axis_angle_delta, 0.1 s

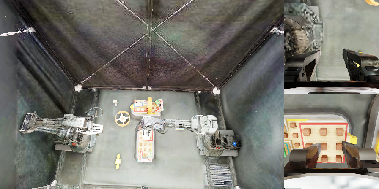R 39 5 145, 0 -1 -100, 100 -1 0, 45. L -2 334 200, 0 -1 -100, 0 -100 1, 46. Camera -219 19 1228, 44 2 -90, 3 -100 0

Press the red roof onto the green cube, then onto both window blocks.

right position: 0.0 -0.1 -0.2; rotation: -1.00 -0.04 -0.01 0.9; gripper: 0.0
left position: 0.0 0.0 0.0; rotation: -0.49 0.06 -0.87 0.1; gripper: 4.6
